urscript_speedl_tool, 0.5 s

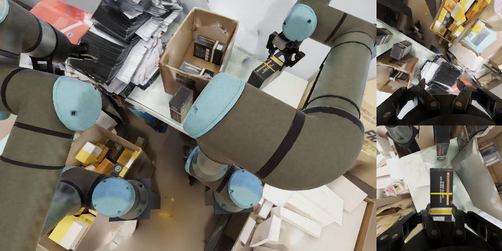R 359 616 527, 0 100 0, -64 0 77, 60. L -304 461 398, -3 88 47, -100 -1 -5, 87. Camera 871, 2 92 38, 100 -2 0

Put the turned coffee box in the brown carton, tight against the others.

speedl(in_tool([0.069, 0.207, -0.181, 0.00, 0.01, 0.86]), a=5) # right
rq_move(83) # right
speedl(in_tool([0.000, 0.000, 0.000, 0.00, 0.00, 0.00]), a=5) # left
rq_move(1) # left
